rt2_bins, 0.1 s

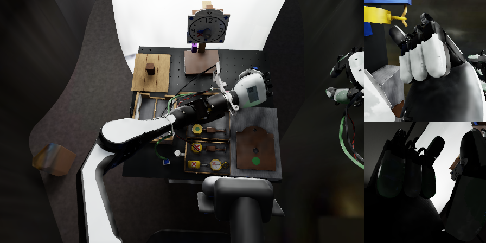R 460 -284 232, 38 53 -76, -92 18 -34, 26, tips 41 96 68, 43 49 76, 23 76 1, 39 72 -12, 53 71 -25. L 544 -122 52, 32 -40 -86, 13 -88 46, 41, tips 33 -106 77, 36 -43 85, 15 -76 10, 30 -76 -4, 44 -76 -15. Camera 114 81 784, 36 2 -93, 6 -100 0

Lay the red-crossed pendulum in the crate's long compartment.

0 128 128 128 128 128 128 170 128 128 128 128 128 128 128 128 128 128 128 128 128 128 128 128 129 129 128 128 128 126 128 128 128 128 128 128 128 128 128 128 128 128 128 128 128
